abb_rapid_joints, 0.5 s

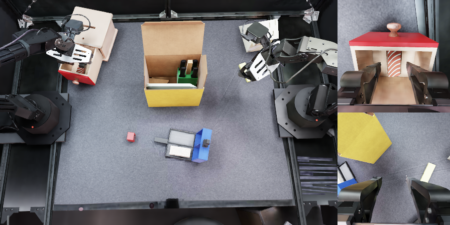R joints -22 -42 47 0 54 26, 97 -234 194, 18 43 -88, 69 -69 -20, 43. L joints 52 -19 52 3 50 -25, 191 344 69, 11 -4 -99, 24 97 -1, 46. Camera -285 9 1010, 29 0 -96, -2 -100 -1
T_ROB_R: MoveAbsJ [-21.9,-41.9,46.7,0.1,54.3,25.5], vmax, fine, tool0;
T_ROB_R: g_MoveTo 43.4;
T_ROB_L: MoveAbsJ [52.1,-19.2,52.1,3.1,50.4,-25.2], vmax, fine, tool0;
T_ROB_L: g_MoveTo 45.7;

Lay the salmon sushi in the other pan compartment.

T_ROB_R: MoveAbsJ [-38.3,-44.0,50.7,0.9,52.8,24.1], vmax, fine, tool0;
T_ROB_R: g_MoveTo 43.9;
T_ROB_L: MoveAbsJ [52.2,-16.6,53.5,3.2,46.6,-24.8], vmax, fine, tool0;
T_ROB_L: g_MoveTo 46.6;
